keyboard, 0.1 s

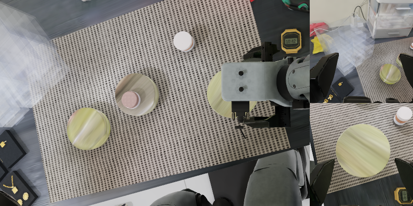R -91 685 74, -65 76 1, 2 0 100, 82. L -509 546 -67, 11 27 96, 99 -3 -10, 82. Camera 771, -33 94 8, 94 33 0

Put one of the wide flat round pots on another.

R> a4 f3
